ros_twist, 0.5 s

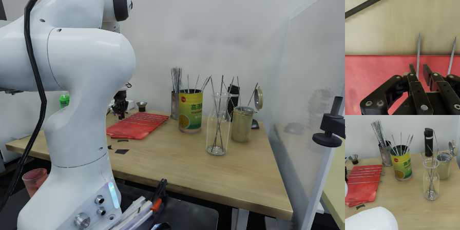R 553 402 43, 0 2 -100, 99 12 0, 20. Camera -218 -335 386, 85 43 -31, 45 -89 0

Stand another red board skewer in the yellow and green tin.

twist: {linear: {x: 0.001, y: 0.001, z: -0.001}, angular: {x: 0.00, y: 0.00, z: -0.01}}
gripper: {position: 0.020}
